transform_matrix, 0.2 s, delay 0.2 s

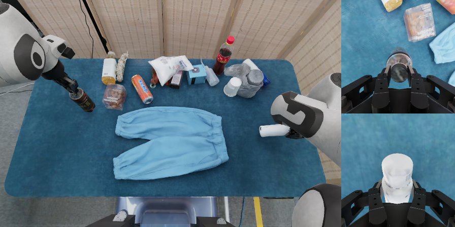R 466 -508 116, -9 -12 -99, -99 15 7, 46. L 573 369 230, -2 -3 -100, -42 -91 4, 28. Camera 229 -20 847, 37 0 -93, 2 -100 0
right matrix: -0.139 -0.986 -0.091 0.466 -0.982 0.150 -0.119 -0.508 0.131 0.072 -0.989 0.116; gripper: 0.046
left matrix: 0.909 -0.417 -0.023 0.573 -0.418 -0.908 -0.028 0.369 -0.010 0.035 -0.999 0.230; gripper: 0.028

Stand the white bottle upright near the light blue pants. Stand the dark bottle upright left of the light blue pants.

right matrix: -0.163 -0.974 -0.157 0.409 -0.792 0.224 -0.568 -0.453 0.589 0.032 -0.808 0.149; gripper: 0.006
left matrix: 0.907 -0.421 0.000 0.481 -0.421 -0.907 -0.001 0.345 0.001 0.001 -1.000 0.223; gripper: 0.000
